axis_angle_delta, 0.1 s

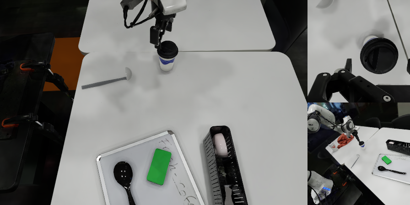R 641 156 161, 2 1 -100, 49 87 2, 88. Camera 585 -363 682, 1 46 -89, 100 -5 -1

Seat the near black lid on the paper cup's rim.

position: -4.4 -1.1 2.1; rotation: -0.08 0.94 -0.32 1.4; gripper: 8.8
